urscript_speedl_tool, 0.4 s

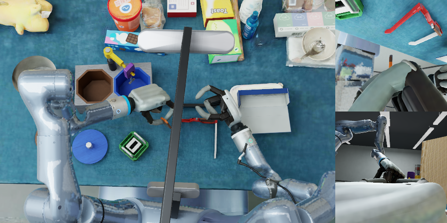R 87 1157 391, -93 -37 0, 3 -8 100, 21, tips -13 103 113, -28 124 134, -31 81 85, -49 78 81, -63 79 64. L -9 1199 347, 47 64 -61, 80 -1 60, 4, tips 13 103 108, 34 113 130, 29 80 71, 47 78 67, 63 84 55. Camera 1356, 0 95 30, 100 0 0

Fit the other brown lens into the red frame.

speedl(in_tool([0.000, 0.000, 0.000, 0.00, 0.00, 0.00]), a=5) # right
rq_move(186) # right
set_thumb([0.000, 0.000, 0.000]) # right
set_index([0.000, 0.000, 0.000]) # right
set_middle([0.000, 0.000, 0.000]) # right
set_ring([0.000, 0.000, 0.000]) # right
set_little([0.000, 0.000, 0.000]) # right
speedl(in_tool([-0.012, 0.056, -0.024, -0.80, -0.76, -0.19]), a=5) # left
rq_move(255) # left
set_thumb([0.000, 0.000, 0.000]) # left
set_index([0.000, 0.000, 0.000]) # left
set_middle([0.000, 0.000, 0.000]) # left
set_ring([0.000, 0.000, 0.000]) # left
set_little([0.000, 0.000, 0.000]) # left
